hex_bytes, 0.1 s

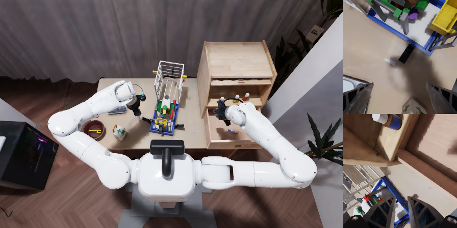R 265 1001 549, -29 82 50, 40 57 -71, 15. L -201 1051 599, 10 98 15, 37 10 -92, 67. Camera 1274, 1 88 48, 100 -1 0

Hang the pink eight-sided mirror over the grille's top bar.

800800800800800800D4A71B75086B82281968A369
